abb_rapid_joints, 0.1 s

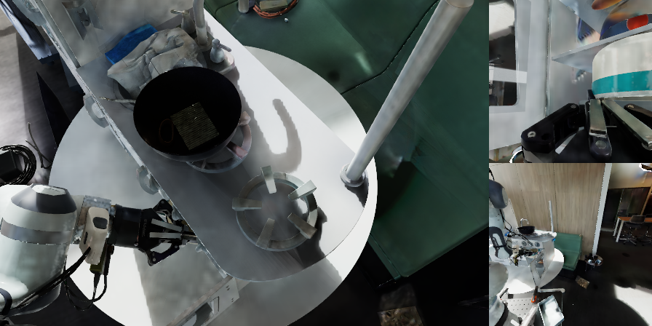R joints 6 28 18 -129 -96 113 153, 571 37 78, 54 -70 -46, 79 61 1, 5. Camera 487 -178 805, 34 30 -89, 64 -77 -1
MoveAbsJ [5.7,28.5,17.6,-128.8,-96.2,113.4,152.9], vmax, fine, tool0;
g_MoveTo 5.4;

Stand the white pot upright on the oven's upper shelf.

MoveAbsJ [5.4,30.8,16.6,-125.5,-98.3,113.8,151.1], vmax, fine, tool0;
g_MoveTo 0.0;
